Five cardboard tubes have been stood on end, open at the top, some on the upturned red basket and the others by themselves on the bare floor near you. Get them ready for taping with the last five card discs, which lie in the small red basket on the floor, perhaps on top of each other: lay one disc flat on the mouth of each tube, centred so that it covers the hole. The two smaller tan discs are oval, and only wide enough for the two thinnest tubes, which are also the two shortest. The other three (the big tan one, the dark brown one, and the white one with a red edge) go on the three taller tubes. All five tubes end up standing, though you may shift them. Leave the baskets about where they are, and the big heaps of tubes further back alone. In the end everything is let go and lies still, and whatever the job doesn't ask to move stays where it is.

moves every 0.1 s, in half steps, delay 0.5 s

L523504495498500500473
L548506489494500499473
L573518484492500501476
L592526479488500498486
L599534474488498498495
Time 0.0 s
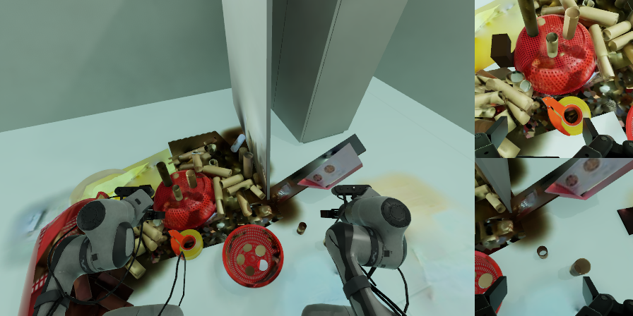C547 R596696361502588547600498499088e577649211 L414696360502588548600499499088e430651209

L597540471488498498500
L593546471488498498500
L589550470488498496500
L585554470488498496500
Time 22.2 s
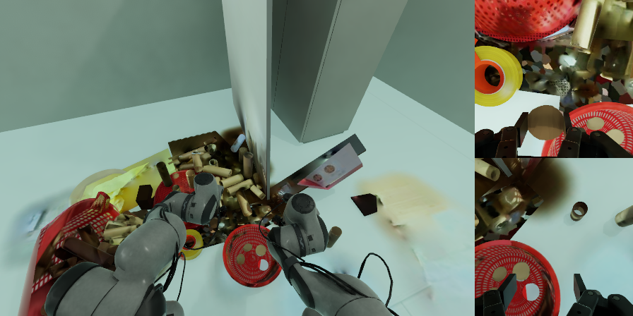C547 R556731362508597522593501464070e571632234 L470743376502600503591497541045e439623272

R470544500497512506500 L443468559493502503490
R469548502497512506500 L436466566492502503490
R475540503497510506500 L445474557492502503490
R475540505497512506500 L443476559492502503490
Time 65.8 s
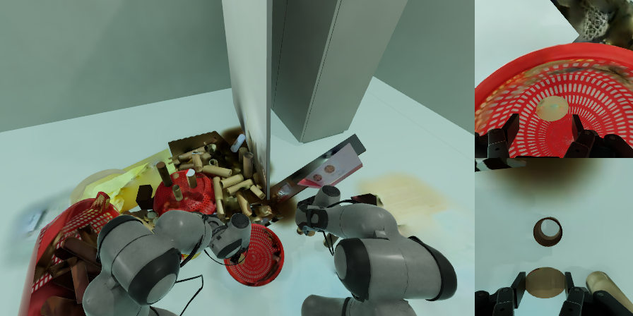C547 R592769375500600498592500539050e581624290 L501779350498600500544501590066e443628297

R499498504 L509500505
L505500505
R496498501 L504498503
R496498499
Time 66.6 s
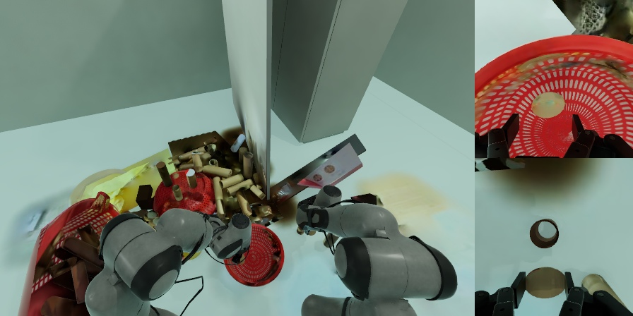C547 R593769377500600500591500542050e582624291 L503780350501600500544500590066e443628299

R478506543 L496532497500482502500
R470510554 L496544497500478500500
R472518553 L500550498498484498500
R477524545 L502548498498490498500
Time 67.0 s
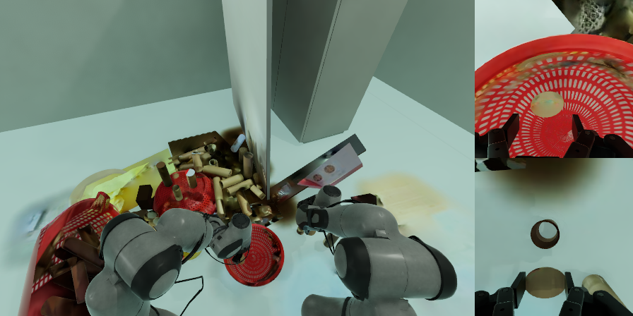C547 R593769377500600500591500542050e581624291 L503780351501600500544500590066e443629300

R483526536 L502542500
R486524530 L506534501
R488520525 L506526503
R492520517 L506522503
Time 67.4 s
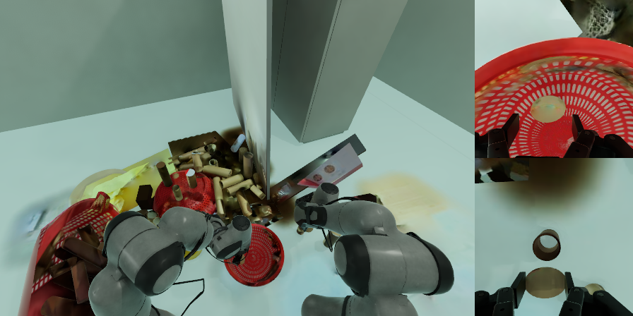C547 R590769382499600501590500543050e582625293 L502784350499600501537500593066e444630302

R494522511 L506520503
R497524508 L506520503
R499524506 L506520503
R499520504 L504514503
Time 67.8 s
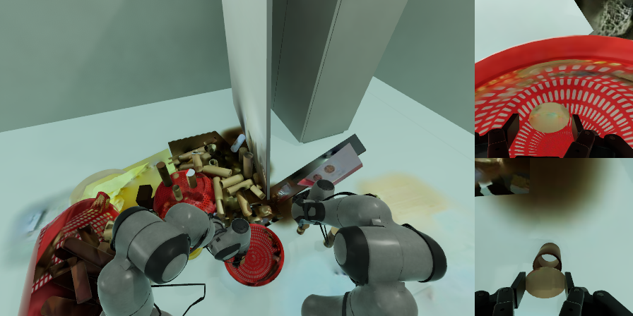C547 R588771387498600501590501543050e584627299 L502790350500600500534500594066e446633308

R499514504 L504508503
R501508504 L504502503
R502506502 L504500503
R502504502 L504498503
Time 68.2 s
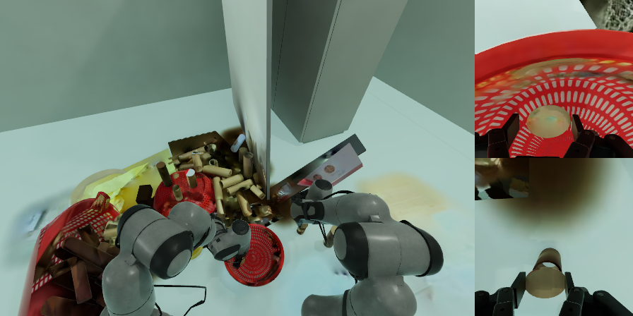C547 R587774388498600501590501543050e585628302 L502793350500600500533500594066e447634310

R502506500
R500504500
hold
hold
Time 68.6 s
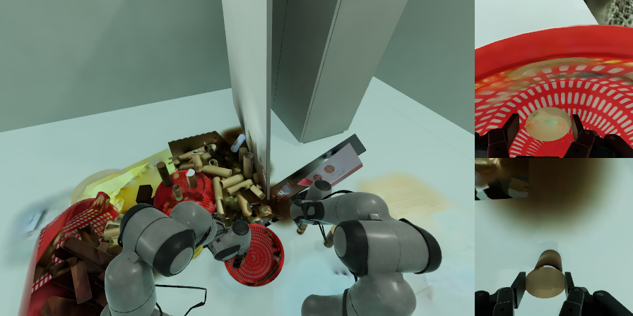C547 R587775388498600500590502543050e586628303 L502794350500600499533501594066e448635312

hold
hold
hold
hold
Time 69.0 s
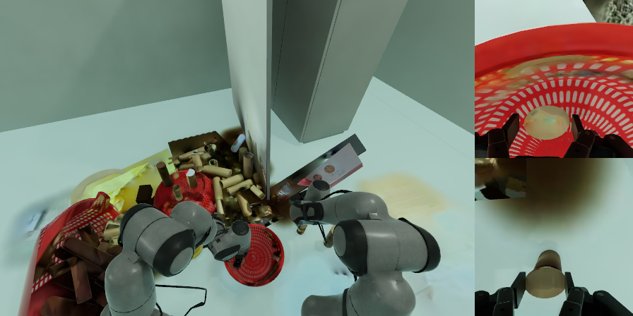C547 R586776388500600500591500542050e586628304 L503794350500600500533500594066e448635312

R500500500500498500515 L500500500500500500460
R500500500500500500515 L500500500500500500460
R500500500500500500515 L500500500500500500460
R500500500500500500510 L498504498500500500460
L496504499500500500460
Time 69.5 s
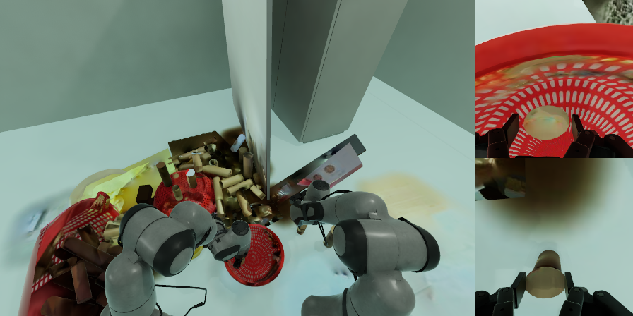C547 R587776389500600500591500542050e586629304 L503794350500600500533500594066e448635312

L496504499500500500460
L496504499
L496504499
L496504499
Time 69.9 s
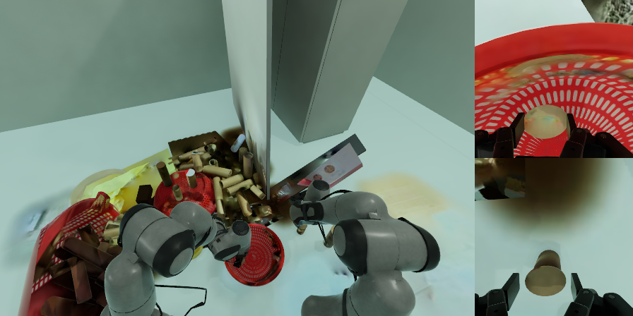C547 R587776389500600500591500542064e586629304 L503794350500600500533500594053e448635311

L496504499
L496504499
L496504499
L496504499
L496504499
L496504499
L496504499
L496504499
L496504499
L496504499
L496504499
L496504499
R500494500500500500524 L496478499
R500488500500500500524 L494450501
R500484500500500500522 L489422507
R500478498498500500512 L480398509
R501474494 L466384511499504504490
R499474492 L463404503499504506490
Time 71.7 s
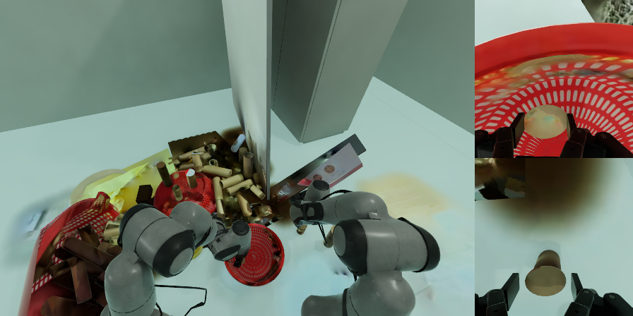C547 R587776389500600500591500542066e586629304 L503794350500600500533499594053e448635311

R500472488 L455406504499506506490
R500470486 L449410505499506506490
R498468484 L446406509497506504490
R498470484 L453422505499504504490
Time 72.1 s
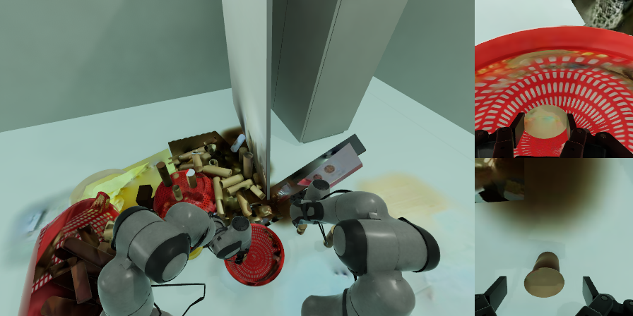C547 R587775390500600501591500542088e586628304 L505786353503600500532499595053e446632306

R496470483 L450422509
R497470481 L446424512
R495468481 L441420520495504503490
R495472481 L449432515496504501490
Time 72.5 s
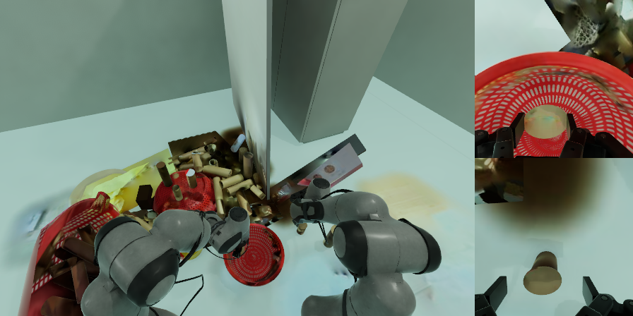C547 R587773390501600501591499542088e585628303 L502774356502600501533499594053e442627295

R495472479 L448432523496504501490
R495472479 L448434525496504499490
R495470477 L443430532494504499490
R495474477 L452442523494504499490
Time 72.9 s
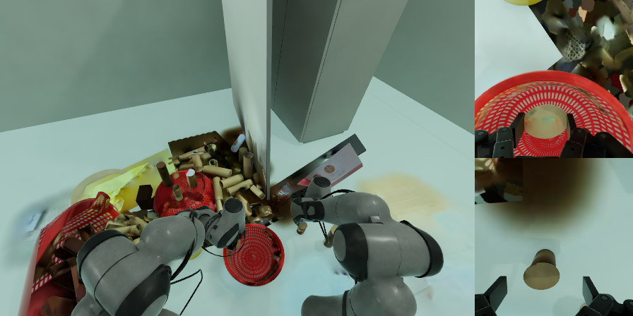C547 R588771390501600501591498541088e584627301 L496764360501600502533498594053e440624286

R495474475 L452444525494506499490
R496472473 L449446529494506499490
R496472473 L443444534494506499490
R496474473 L452452527494504499490
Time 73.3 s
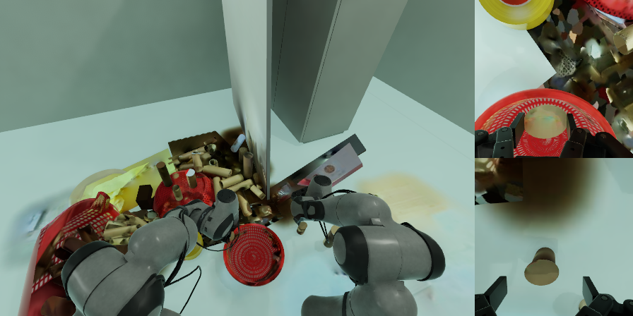C547 R588768390502600501591498541088e584626299 L489755366500600502533498594053e438623280

R496474471 L449454531494504499490
R498476469 L447456533494506499490
R499474467 L438454542494506499490
R499478467 L449462531494506499490
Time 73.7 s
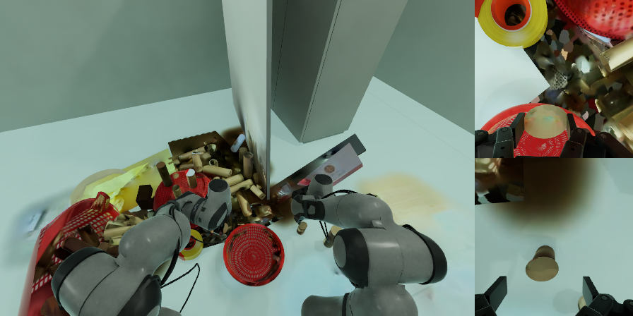C547 R588766390502600501591498541088e583626297 L481748373499600502534498594053e436623278

R499478465 L446466537494506501490
R501478464 L444468540494508501490
R501476462 L439470548494508501490
R503478464 L450476539494508499490
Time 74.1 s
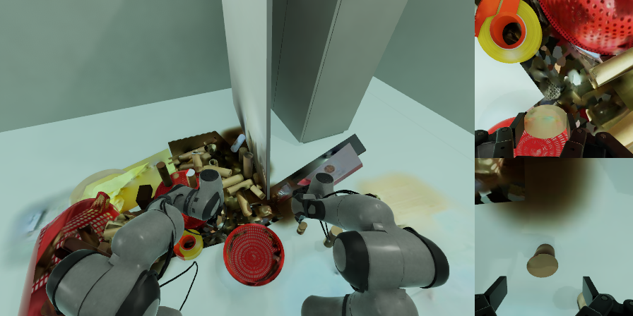C547 R589764389502600501591498541088e582625295 L473743380500600502533498594053e435623278

R503478464 L449480543494508499490
R503478464 L447482547492508499490
R503478462 L440480554492508501490
R503480464 L451484544492508501490
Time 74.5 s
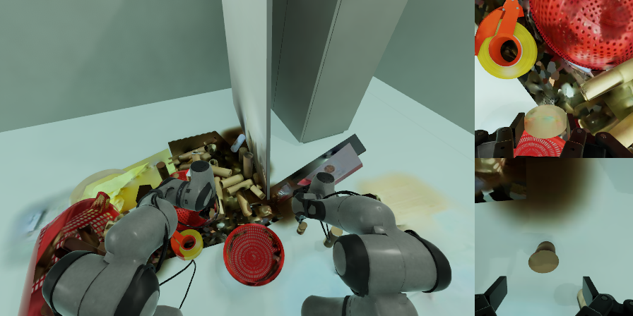C547 R589762388502600501591498541088e581625293 L465738386500600503533497594053e434623279

R505480464 L449486545492508499490
R505480462 L447488549492508499490
R505480462 L439486556492508499490
R503482464 L451488546492508499490
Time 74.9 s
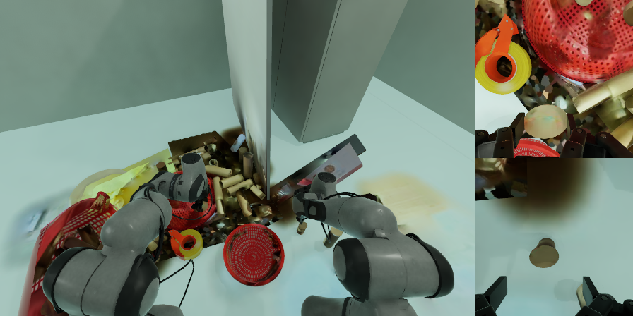C547 R589760387502600500591498541088e580624290 L456735394500600503534497594053e433623283

R503482464 L451492548492508499490
R503482462 L448494551494508497490
R504482460 L444494555494508497490
R503482462 L451496546494508497490
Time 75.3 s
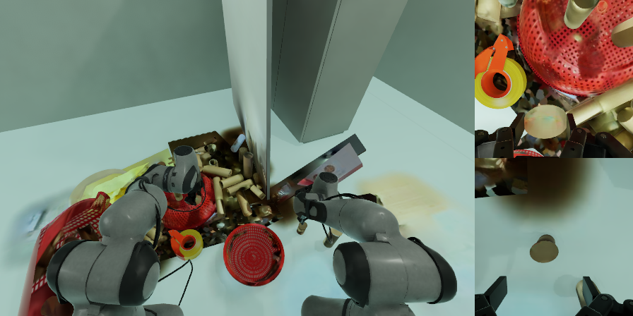C547 R590758385502600500591498541088e580623288 L447733402499600503534497594053e431624289

R503484464 L458502540492508499490
R501484466 L467506534492508499490
R501486466 L474508529492508497490
R501488468 L479506523494508497490
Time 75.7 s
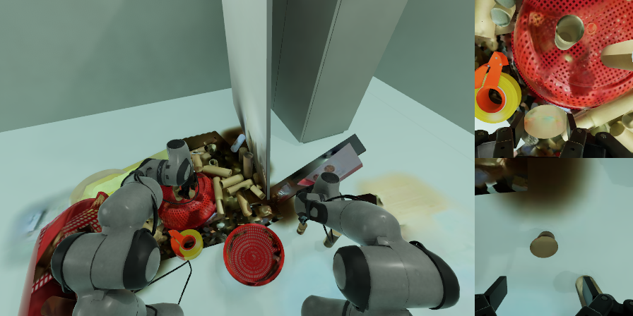C547 R591756384502600500591498541088e579623286 L439732410499600503534497594053e429625295

R500488470 L479504519494506497490
R500490470 L484500514494506497490
R498490471 L486498512494508497490
R498490471 L488498510494508497490
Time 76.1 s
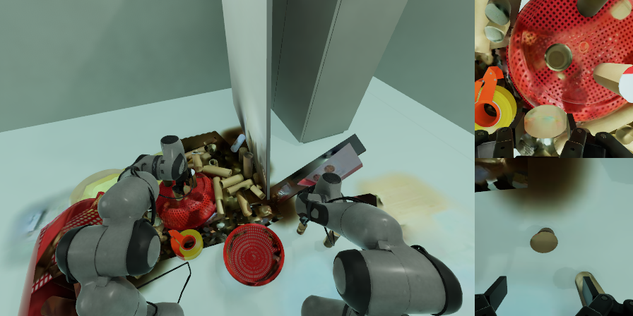C547 R592755382502600500591498541088e578623284 L431733417499600503535498594053e427627301

R498490471 L489498508494508497490
R500490472 L489498508494506497490
R500492472 L491498505494506497490
R498492473 L496496501494508497490
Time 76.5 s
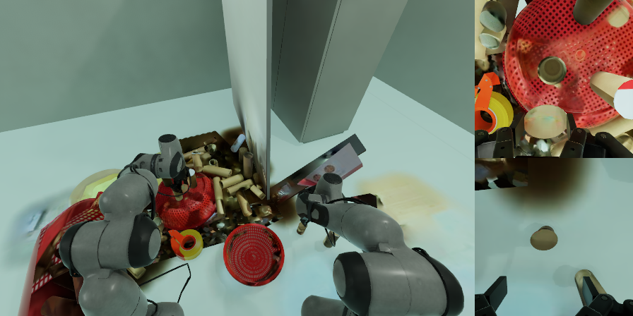C547 R592754381502600500591498541088e578623282 L428735420499600502534498594053e426629305

R497492475 L498494498494508497490
R497492475 L501492494494508497490
R497492475 L501492494494506497490
R499492480 L501492492494506497490
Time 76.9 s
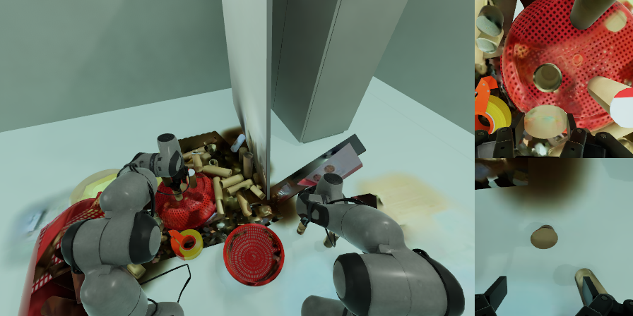C547 R592754381502600500591498541088e578623282 L426736422499600502535498594053e425630307

R498494486 L503492496496506497490
R499498492 L504496499
L506498499
L506500499
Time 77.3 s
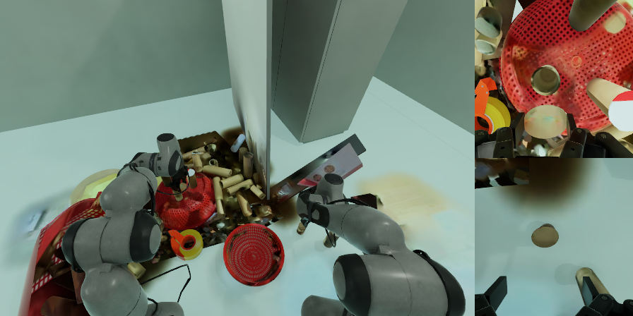C547 R592754380501600500591499541088e577622281 L425736423499600502535498594053e425630308

R497502504 L506502499
R497502504 L504500499
R497502504
R499502504
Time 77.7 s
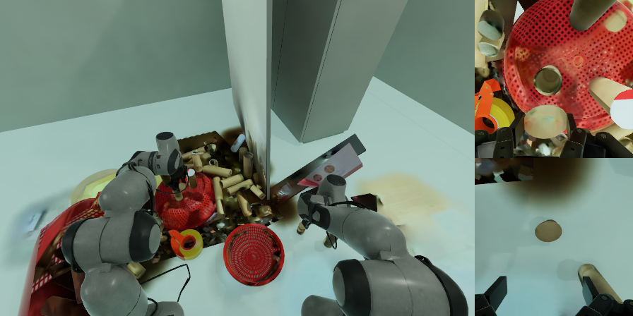C547 R592753377500600500591500542088e576622278 L425735422499600500538500593053e425630308

R499502504
R499502504
R499502504
R499502504
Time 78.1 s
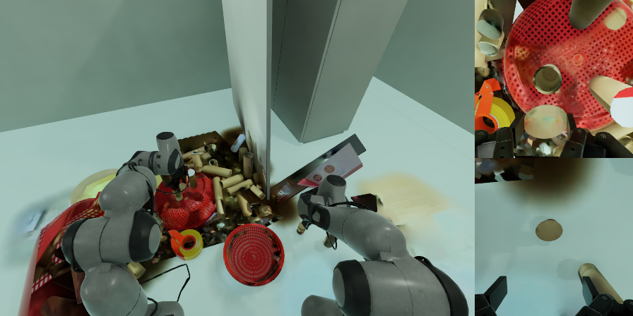C547 R592753377500600499591500542088e576622278 L425735422500600500538500592053e424630308

R499502504
R499502504
R499502504
R499500504
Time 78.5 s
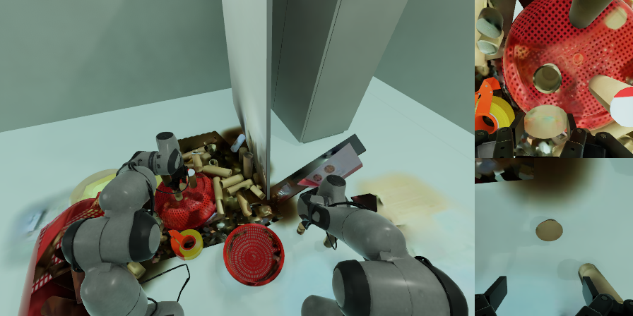C547 R592753377500600499591500542088e576622278 L426735422500600500538500593053e424630308

R501500504
R501500506
R501498506
R499500504
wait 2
L477504509
L460506514
L449510521
L450516523
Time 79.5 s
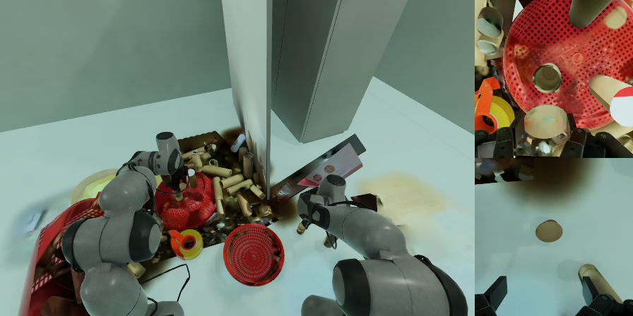C547 R592753377500600499591500542088e576622279 L426735422500600500538500593053e424630308

L460522525
L470524524
L478524525
L484520524
L489522521
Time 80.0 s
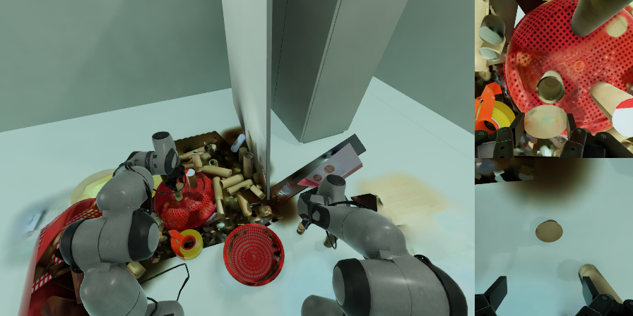C547 R592753377500600499591500542088e576622279 L421735423500600500538500593053e423631308

L493524519
L494528517
L494528517
L494524517
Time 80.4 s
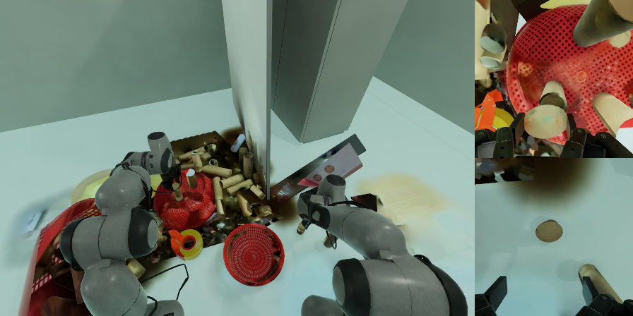C547 R592753377500600499591500542088e576622279 L416737424501600500538500593053e422632310

L494518517
L494514517
L496512516
L496512516
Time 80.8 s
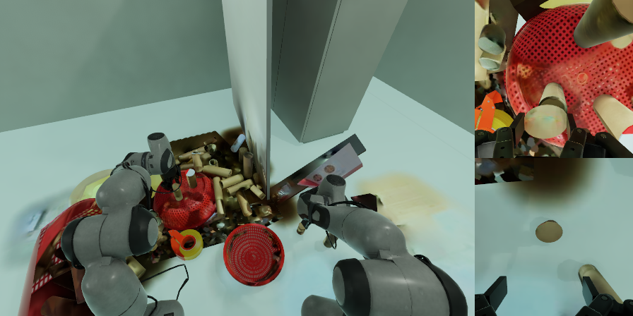C547 R592753377500600499591500542088e576622279 L415739424501600499538501593053e421632312

L496512516
L494512513
L497508510
L497504506
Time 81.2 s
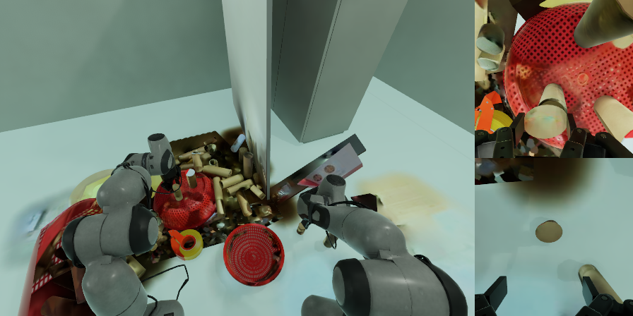C547 R592753377500600499591500542088e576622279 L415740424501600499538501593053e421633312

L499500504
hold
hold
hold
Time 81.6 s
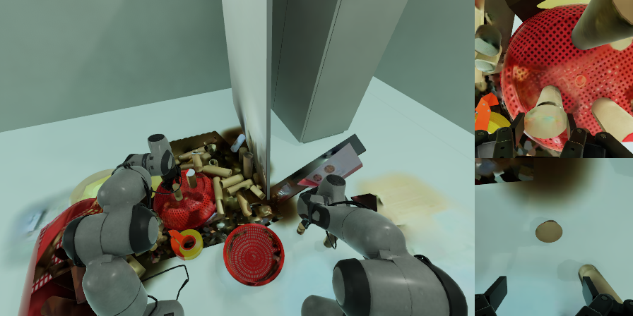C547 R592753377500600499591500542088e576622279 L415741426501600500537500593053e421633313

hold
hold
hold
L498500498498498500515
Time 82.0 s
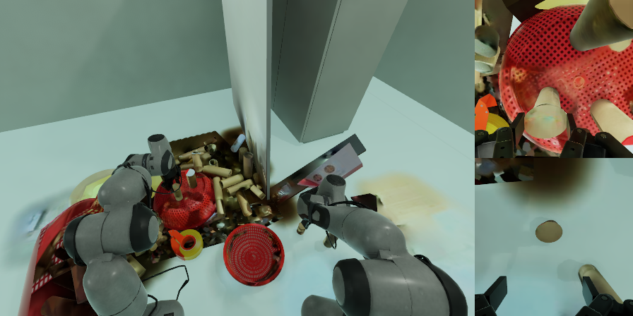C547 R592753377500600499591500542088e576622279 L415742427501600500537499593053e421634314

L500500498498498500515
L500500498498498500515
L500498498498498500509
hold
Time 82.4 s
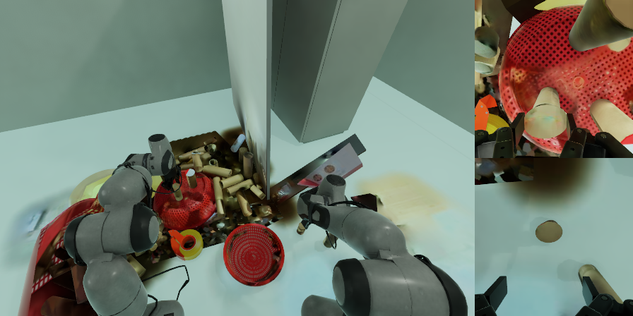C547 R592753377500600499591500542088e576622279 L415742427500600500538499592053e421634314

hold
hold
hold
hold
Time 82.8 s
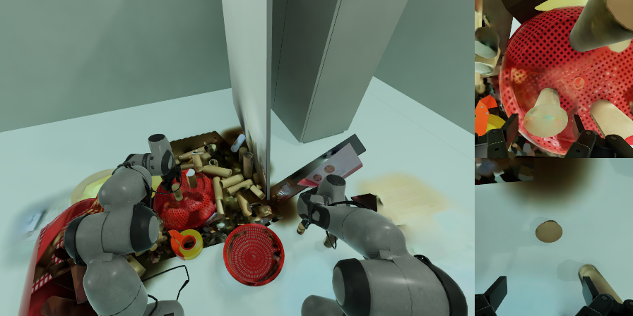C547 R592753377500600499591500542088e576622279 L414742427500600500538499593068e421634314

hold
hold
L504478499500500500520
L504454499500500500520
L519418493502500500517
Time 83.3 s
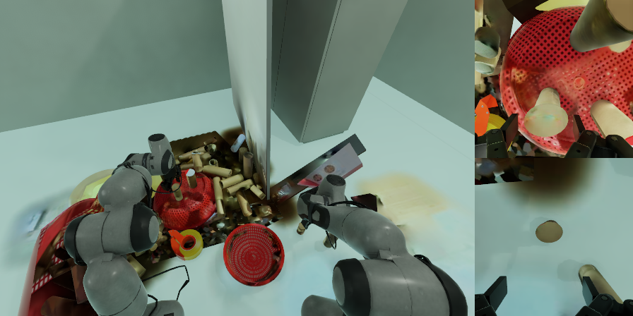C547 R592753377500600499591500542088e576622279 L414742427500600500537500593068e421634314

L534388485502500500508
L561378468
L585380458
L570418462
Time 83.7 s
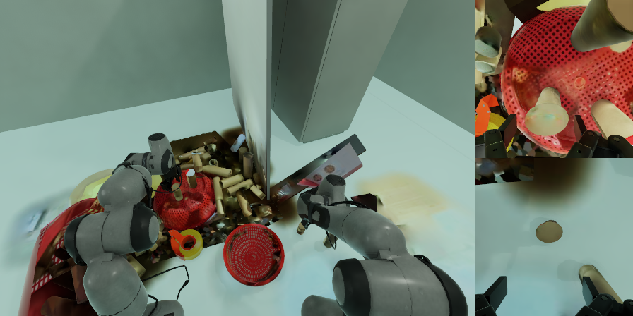C547 R592753377500600499591500542088e576622279 L414741427500600499537501593076e421634314

L545456470
L519486480
L504504484
L502506486
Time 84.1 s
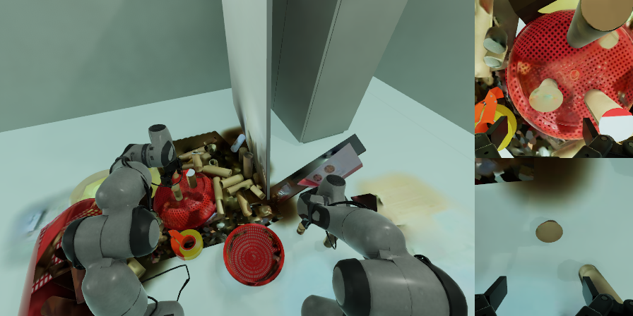C547 R592753377500600499591500542088e576622279 L419727426499600499537501593088e423631310

L502506488
L503502490
L503498492
L503496494
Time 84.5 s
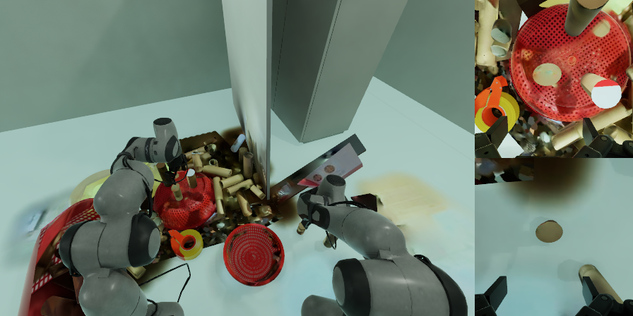C547 R592753377500600499591500542088e576622279 L426718423498600500537501593088e425629305

L503494496
L502496500
hold
L501502504
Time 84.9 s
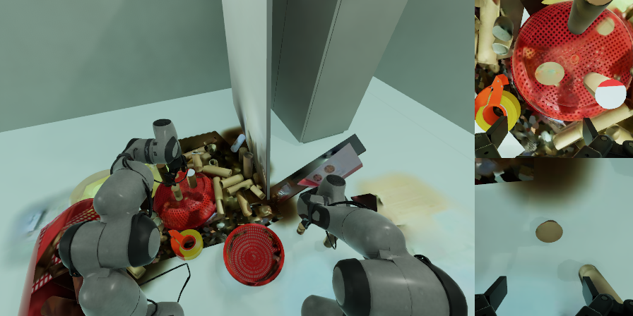C547 R592753377500600499591500542088e576622279 L426720422500600499537501593088e425629305

L499504506
L499504504
hold
hold
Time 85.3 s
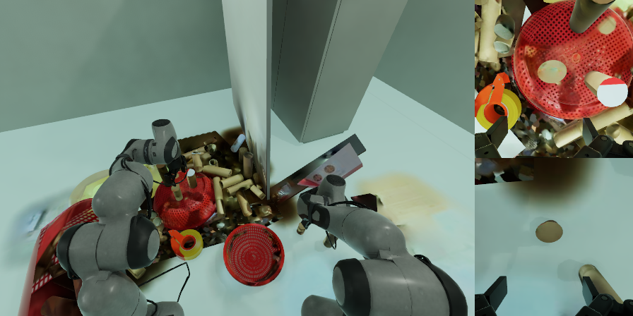C547 R592753377500600499591500542088e576622279 L426719421500600499536501593088e425628304

hold
hold
hold
hold
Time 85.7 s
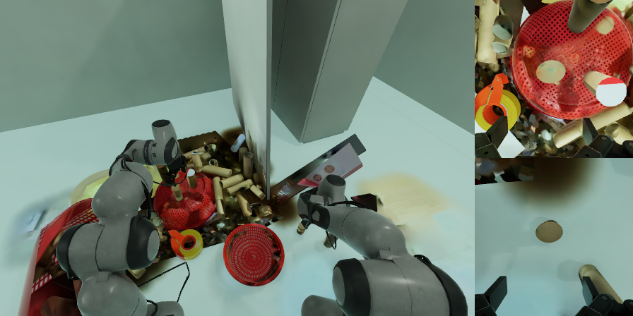C547 R592753377500600499591500542088e576622279 L426719421500600500537500593088e425628303

hold
hold
hold
hold
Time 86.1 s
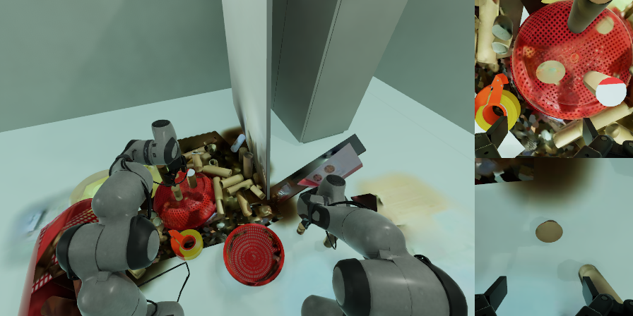C547 R592753377500600499591500542088e576622279 L426719421500600500537500593088e425628303

hold
hold
hold
